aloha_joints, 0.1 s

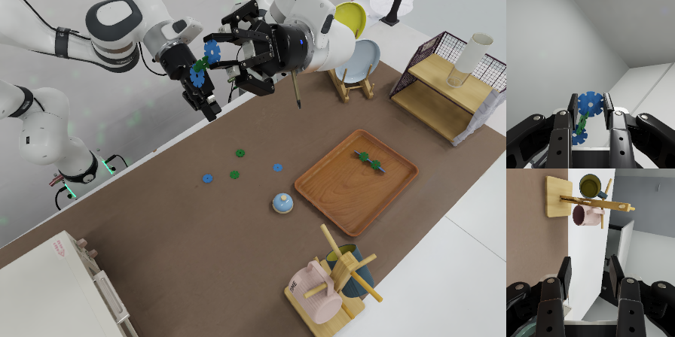R joints 58 -32 -5 -136 -69 124 -5, 419 -108 403, 88 -2 -48, 48 5 88, 41. L joints -42 23 -1 -65 -120 126 57, 563 -172 680, 4 -90 43, -67 29 68, 32. Camera 877 -376 957, -42 36 -83, 65 76 -1
[-0.737, 0.394, -0.014, -1.128, -2.091, 2.196, 1.001, 0.36, 1.017, -0.562, -0.086, -2.381, -1.208, 2.173, -0.089, 0.47]

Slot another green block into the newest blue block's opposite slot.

[-0.727, 0.409, -0.023, -1.102, -2.078, 2.194, 0.759, 0.00, 1.046, -0.480, -0.105, -2.361, -1.095, 2.168, -0.220, 0.47]
